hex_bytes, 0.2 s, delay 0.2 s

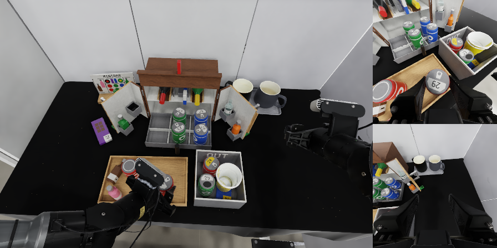R 297 403 256, 8 69 72, 99 2 -13, 70. L -62 538 168, 40 72 57, 82 0 -57, 50. Camera 638, 0 82 57, 100 0 0

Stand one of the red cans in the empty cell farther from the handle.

80080080080080080049592C73583C89C86E79088F
